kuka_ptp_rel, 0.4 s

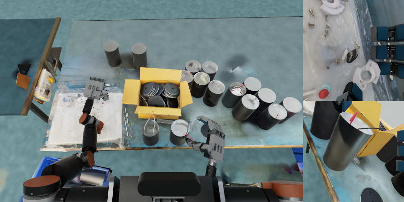R joints 104 -93 6 96 -87 -100 -59, 344 -172 193, 39 65 -66, -73 65 21, 110, tips -101 -43 147, -142 -172 142, -115 -192 138, -86 -207 137. L joints -117 -93 -105 49 -115 -20 -42, 703 396 25, 6 15 -99, 92 39 11, 31, tips -100 65 136, -101 118 136, -66 119 126, -38 130 119. Camera -18 33 1232, 48 2 -88, 0 -100 -2

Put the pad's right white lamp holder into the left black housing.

R: GRIP(112.7)
L: PTP_REL {A1 1.21, A2 -2.41, A3 -3.53, A4 0.58, A5 -3.79, A6 -4.13, A7 8.36}
L: GRIP(29.7)
